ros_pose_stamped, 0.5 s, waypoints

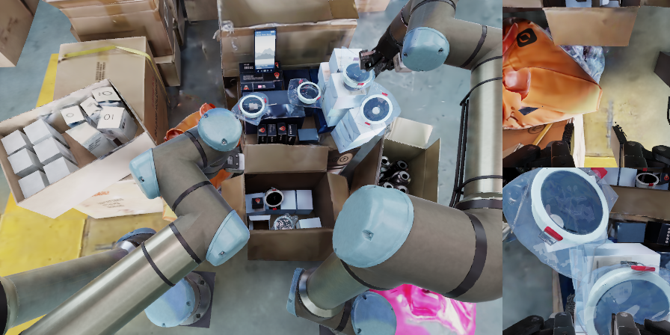R 647 -249 641, 16 9 -98, -16 99 7, 30. L 303 216 566, 3 29 -96, -99 -12 -7, 38. Camera 49 55 1268, 40 3 -92, 8 -100 1
right_pose: {position: {x: 0.6472, y: -0.2492, z: 0.6407}, orientation: {x: -0.076, y: 0.993, z: 0.040, w: 0.083}}
right_gripper: {position: 0.0304}
left_pose: {position: {x: 0.3035, y: 0.2158, z: 0.5660}, orientation: {x: -0.744, y: 0.651, z: 0.085, w: 0.121}}
left_gripper: {position: 0.0381}

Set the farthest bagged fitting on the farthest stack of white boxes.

right_pose: {position: {x: 0.6479, y: -0.2419, z: 0.6730}, orientation: {x: -0.078, y: 0.993, z: 0.041, w: 0.081}}
right_gripper: {position: 0.0300}
left_pose: {position: {x: 0.3033, y: 0.2159, z: 0.5661}, orientation: {x: -0.744, y: 0.651, z: 0.085, w: 0.121}}
left_gripper: {position: 0.0380}
